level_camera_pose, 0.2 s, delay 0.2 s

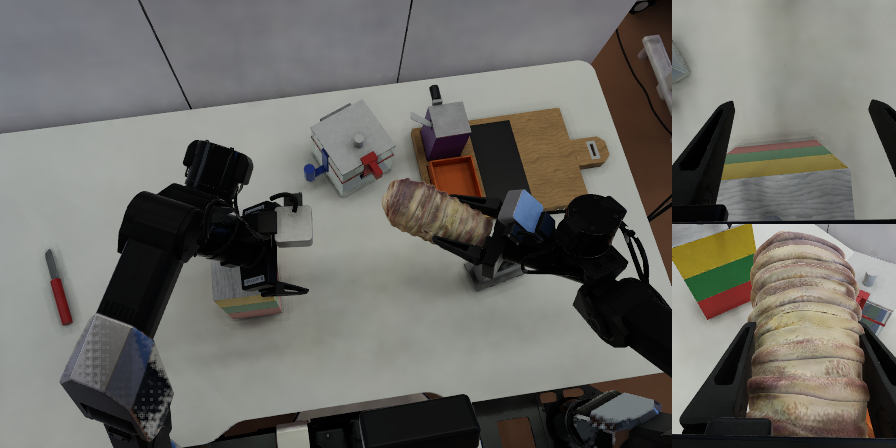R 153 707 250, -88 25 40, 42 3 91, 61. L -51 719 202, 64 77 3, 5 0 -100, 90. Camera 922, 0 95 33, 100 0 0
R538677313412525540542503591061 L487680301564577503505500400090

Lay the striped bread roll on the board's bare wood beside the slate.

R547670319419527552555503584045 L486680301564577504505501400091
